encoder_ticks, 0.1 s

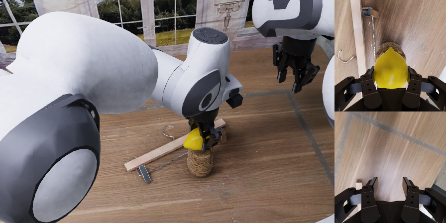R joints -3 -3 -14 -127 -6 119 13, 470 -409 254, -11 -6 -99, -94 -33 12, 45. L joints -36 15 -9 -121 1 135 -20, 403 -159 155, -2 -1 -100, -94 -33 3, 52. Camera -89 13 879, 63 -11 -77, -17 -99 0
2017,2019,1890,602,1976,3405,2190,45,1635,2223,1947,676,2063,3585,1818,52

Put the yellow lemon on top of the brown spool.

2017,2019,1890,602,1976,3406,2190,45,1623,2234,1953,671,2086,3609,1789,13
